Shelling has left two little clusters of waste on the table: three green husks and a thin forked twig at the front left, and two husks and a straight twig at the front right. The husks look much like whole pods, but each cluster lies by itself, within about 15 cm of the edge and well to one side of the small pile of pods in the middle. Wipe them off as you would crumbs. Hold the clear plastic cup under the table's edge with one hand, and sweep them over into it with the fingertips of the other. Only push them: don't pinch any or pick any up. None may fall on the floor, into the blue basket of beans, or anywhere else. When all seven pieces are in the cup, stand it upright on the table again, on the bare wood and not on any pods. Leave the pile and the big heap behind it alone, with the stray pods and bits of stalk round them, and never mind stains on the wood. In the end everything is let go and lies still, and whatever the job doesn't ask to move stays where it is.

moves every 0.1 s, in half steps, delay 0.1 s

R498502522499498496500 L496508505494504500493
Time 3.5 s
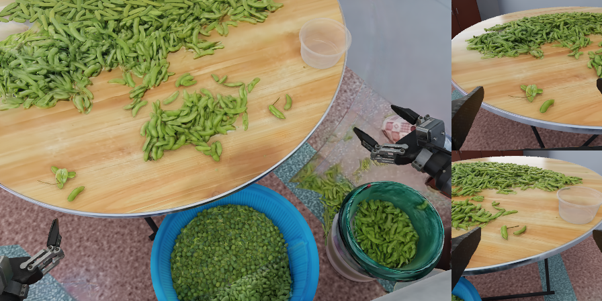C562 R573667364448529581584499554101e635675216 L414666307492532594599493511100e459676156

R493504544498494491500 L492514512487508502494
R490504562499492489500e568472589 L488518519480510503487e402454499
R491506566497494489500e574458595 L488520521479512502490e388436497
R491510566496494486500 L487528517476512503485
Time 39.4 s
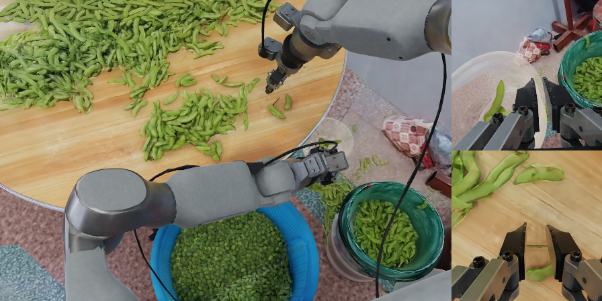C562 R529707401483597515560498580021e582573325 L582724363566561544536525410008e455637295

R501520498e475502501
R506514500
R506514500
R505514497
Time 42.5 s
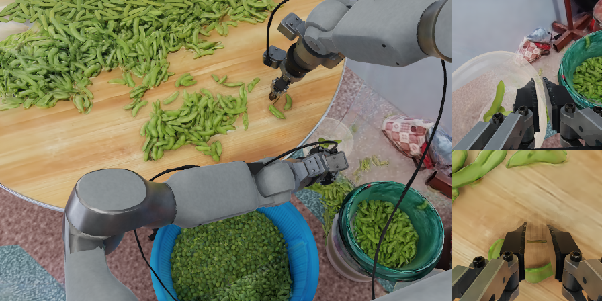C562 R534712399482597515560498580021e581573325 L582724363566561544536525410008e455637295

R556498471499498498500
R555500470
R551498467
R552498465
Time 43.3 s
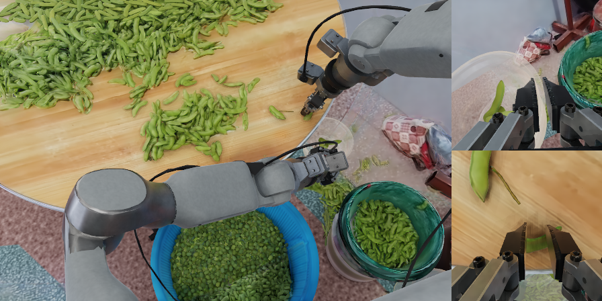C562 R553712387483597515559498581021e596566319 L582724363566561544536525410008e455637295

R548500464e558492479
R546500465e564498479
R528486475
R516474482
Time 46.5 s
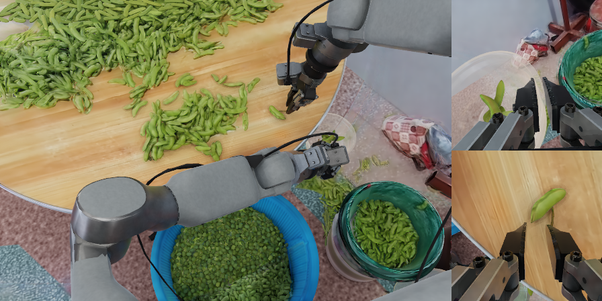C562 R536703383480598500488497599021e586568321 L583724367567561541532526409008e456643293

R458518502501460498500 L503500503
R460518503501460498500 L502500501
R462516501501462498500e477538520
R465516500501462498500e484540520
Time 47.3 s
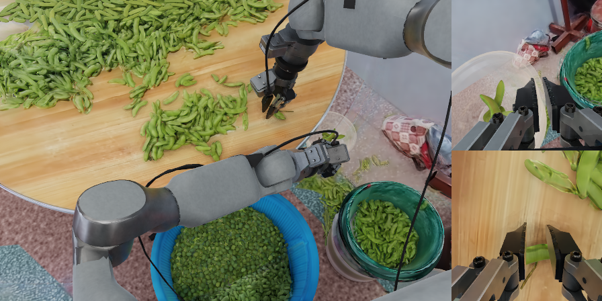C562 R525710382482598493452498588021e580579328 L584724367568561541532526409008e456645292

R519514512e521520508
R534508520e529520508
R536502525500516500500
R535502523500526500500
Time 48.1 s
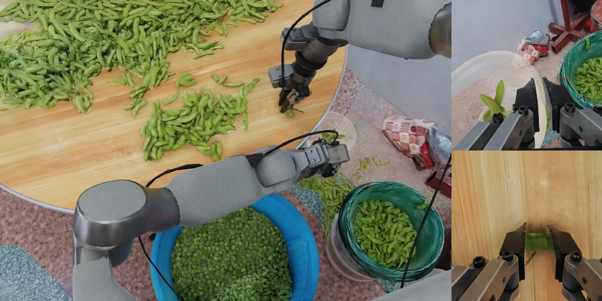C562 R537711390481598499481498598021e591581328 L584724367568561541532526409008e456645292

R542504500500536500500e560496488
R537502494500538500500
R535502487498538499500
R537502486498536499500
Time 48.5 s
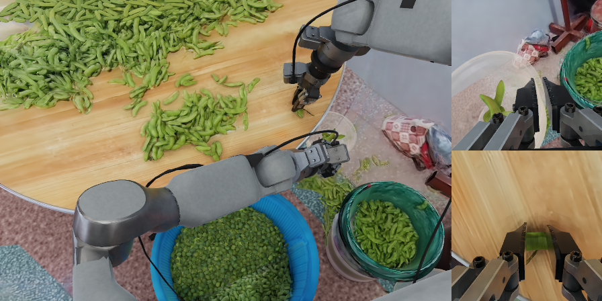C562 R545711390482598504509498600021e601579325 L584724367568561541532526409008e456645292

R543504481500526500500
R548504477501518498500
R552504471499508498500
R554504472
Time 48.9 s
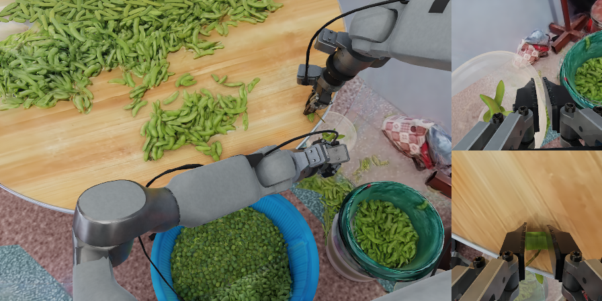C562 R554711387483598507523497597021e609577321 L584724367568561541532526409008e456645292

R553504476
R550504477498496499500
R534490483
R522478490
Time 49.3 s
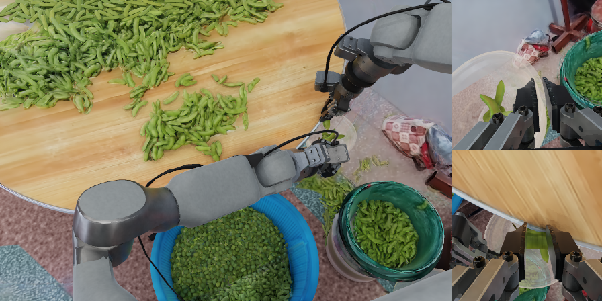C562 R563711383483598505521498598021e615575318 L584724367568561541532526409008e456645292

R504466501502500501509
R499470504500500500509
R495474503500500500507
R496480505
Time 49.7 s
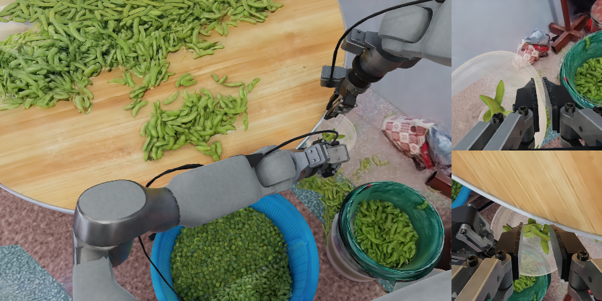C562 R563705383482598506521498598029e616572315 L584724367568561541532526409008e456645292

R494482505501500498510
R495486503501500498509
R494486505500500500507
R497486503e484486497
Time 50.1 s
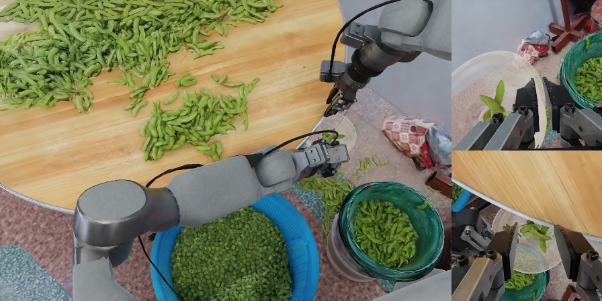C562 R562702383483598506521498598039e615570315 L584724367568561541532526409008e456645292

R496484505e482482497
R501488504
R503496503
hold
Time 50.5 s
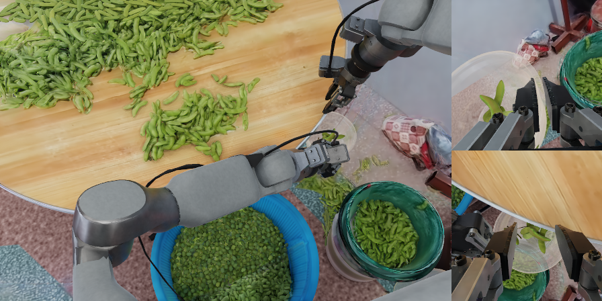C562 R561699384482598506521498598039e613569314 L584724367568561541532526409008e456645292

hold
hold
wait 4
R516488517 L512500481
R531476536 L522500461
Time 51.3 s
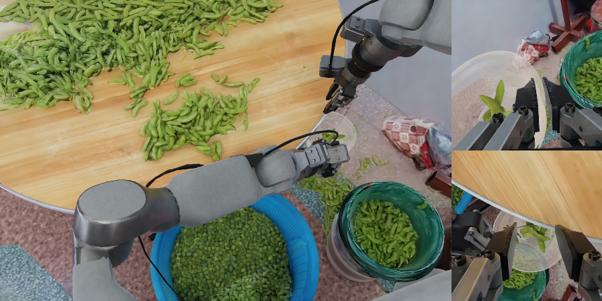C562 R562699384482598505521499598039e613569315 L584724367567561542533526409008e456645292

R543468552 L535500437499498498493
R545468553 L537498432
R548470549 L531474438498500499493
R549470548 L522446452
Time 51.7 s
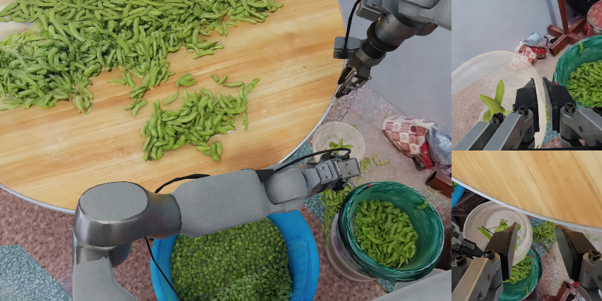C562 R570692394482598505521499598039e613569315 L590723356566561543535525410008e456643293

R533482530 L513452477e497454516
R528486525e512512501 L503446490e495440517
R532488520e514514502 L493440494
R534482527 L495422496
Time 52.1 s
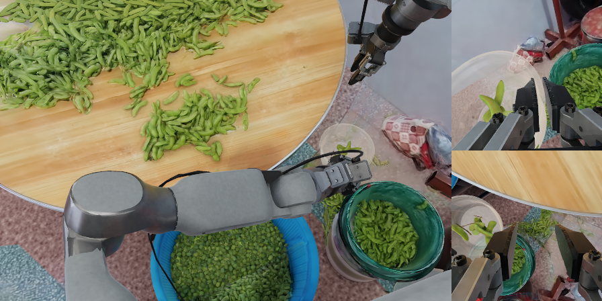C562 R578688400483598505521499598039e613571316 L590710353567561542535525410008e454635295

R520488518 L497450497
R524488517 L497448497e492456506
R532488518 L493440494e490446505
R543484525 L494420498
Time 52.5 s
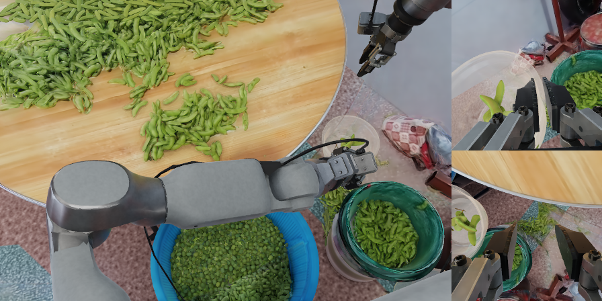C562 R582685403482598505521498598039e614572317 L589700352567561542535525409008e451628295

R529492515 L497450497
R533490516 L490452505
R542484519 L476446512
R542484521 L478444517
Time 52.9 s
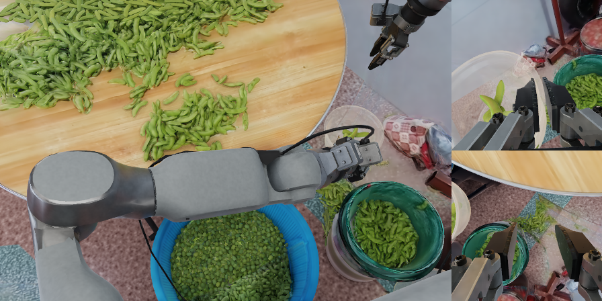C562 R588682406482598505520499598039e614574317 L587690353567561542534525409008e448621295

R546484522 L470464525
R550482523 L460482530
R538488519e509518505 L446490549
R518498509e508510500 L445496553
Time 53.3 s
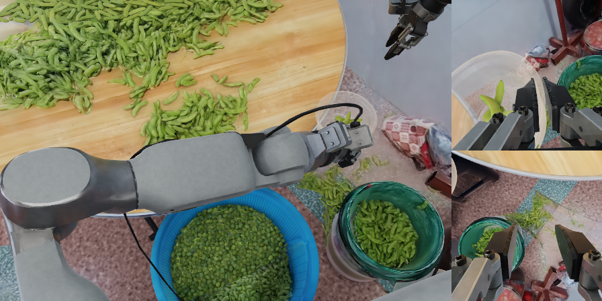C562 R597679410483598506521498598039e615577319 L580684359567561542534525409008e443617293

L443504552
L443504552
L443504552
L443504552
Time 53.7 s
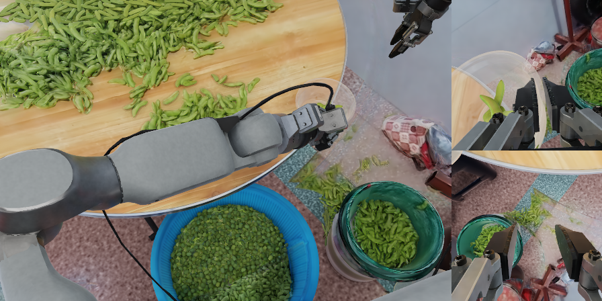C562 R597679410483598506521498598039e616578319 L569685368567561542534525409008e439615291

L443504552
L448504549
L465502534
L474508526
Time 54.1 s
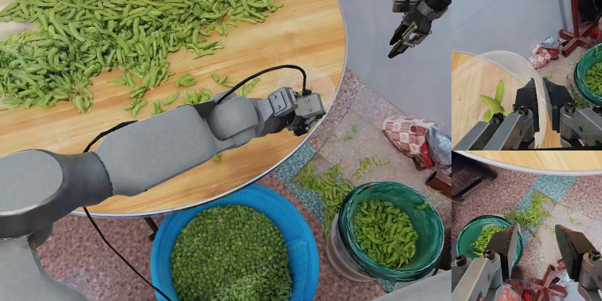C562 R597679410483598506521498598039e616578319 L560686377567561542535525410008e437615290

L477514520
L475516522
L481514515
L489514509
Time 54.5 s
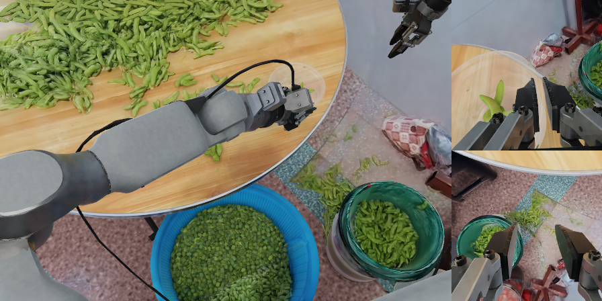C562 R597679410483598506521498598039e615578319 L556688380567561543535525410008e437616290

Re492492500 L495516503
Re489492501 L498518501
R504500499 L500516500
L500516500
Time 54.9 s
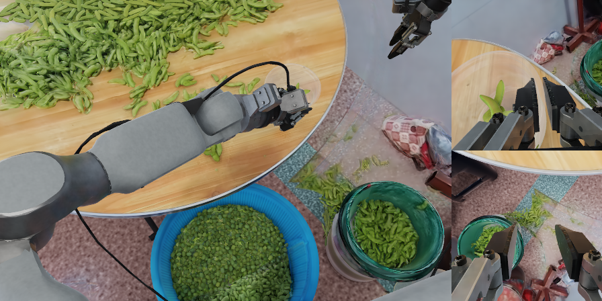C562 R597679410483598505521498598039e615577319 L555691381567561543535525410008e437617290

L502516501
L502512501
L502506499
L503502497
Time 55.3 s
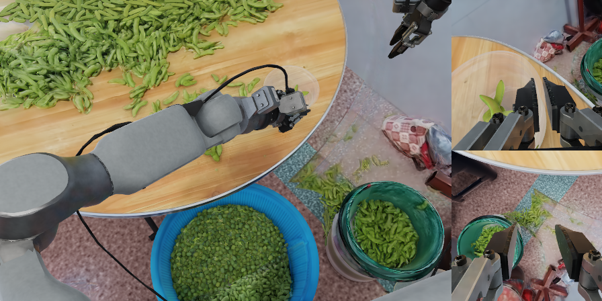C562 R597679410483598506521498598039e614577319 L555693381567561543535525410008e437618290

L503502497
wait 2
L501502498500498500521
L501502498500498500521
L501500498500500500517
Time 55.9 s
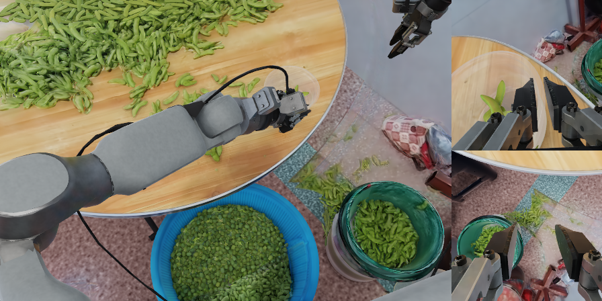C562 R597679410483598506521498598039e614577319 L555693381567561543535525410022e437618290

L499498502500500500505
L499498504
L499498504
hold
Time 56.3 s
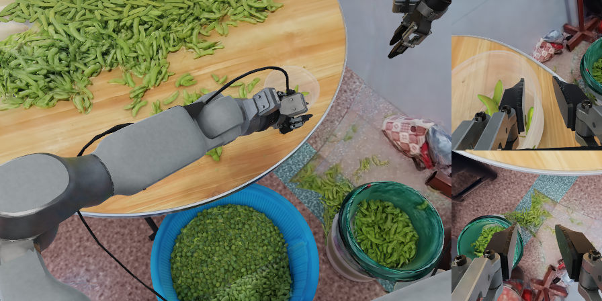C562 R597679410483598506521498598039e614577319 L555694381567561543535525410027e437618289

L495474490
L489450480
L480422469500500500508
L474412461500500500508
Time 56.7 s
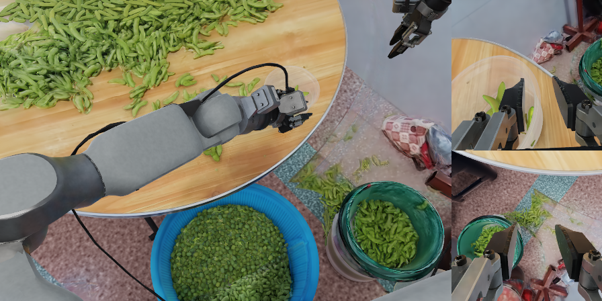C562 R597679410483598506521498598039e614577319 L553686377566562543535525410029e433613287

L469408458502500501521
L467412455502502501517
L470424460501502498521
L472436467501500498513
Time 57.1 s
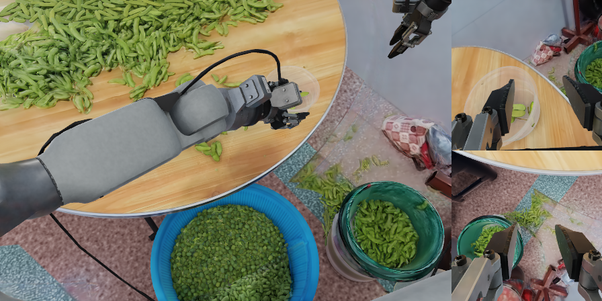C562 R597679410483598506521498598039e614577319 L546669369566561543535525410051e425604280

L485466481500500500508
L496486491
hold
hold
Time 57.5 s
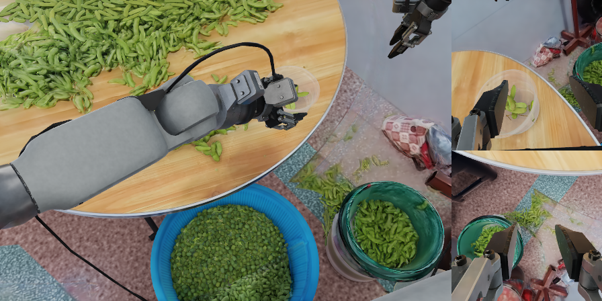C562 R597679410483598506521498598039e614577319 L544665367566561543535525410059e421601276

hold
hold
hold
hold
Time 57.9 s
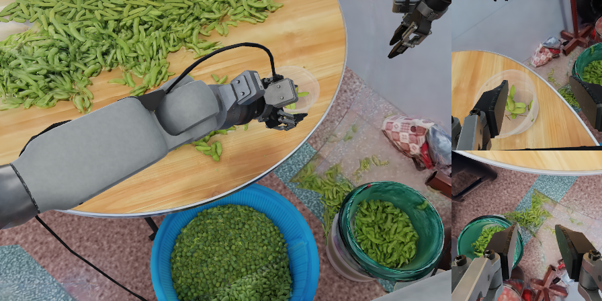C562 R597679410483598506521498598039e614577319 L544665367566561543535525410059e421601276

hold
hold
hold
hold
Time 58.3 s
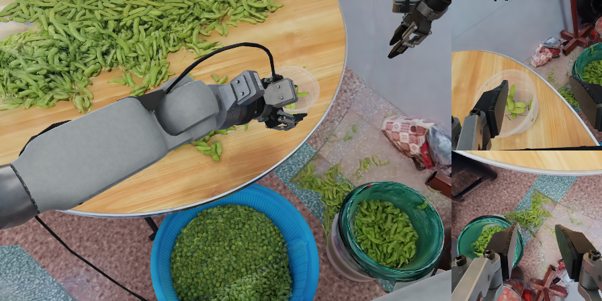C562 R597679410483598506521498598039e614577319 L544665367566561543535525410059e421601276

hold
hold
hold
hold
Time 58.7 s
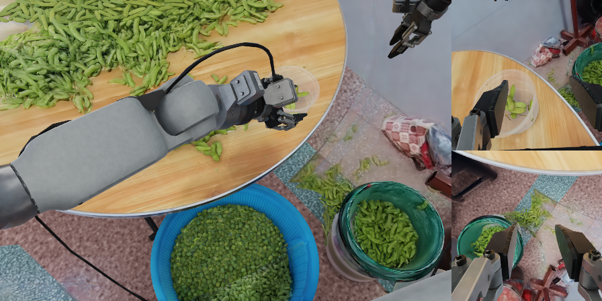C562 R597679410483598506521498598039e614577319 L544665367566561543535525410059e421601276

done
